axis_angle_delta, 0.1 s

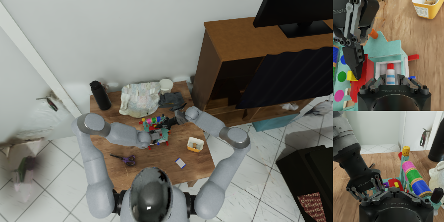R 512 36 195, -6 83 -55, 100 8 0, 0. L 484 23 112, 46 -26 -85, -88 -27 -39, 28. Camera -81 -37 1403, 52 0 -86, 3 -100 2

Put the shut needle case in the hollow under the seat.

right position: 0.0 0.0 0.0
left position: -1.7 -0.6 1.3; rotation: -0.93 -0.31 -0.17 0.2; gripper: 2.8
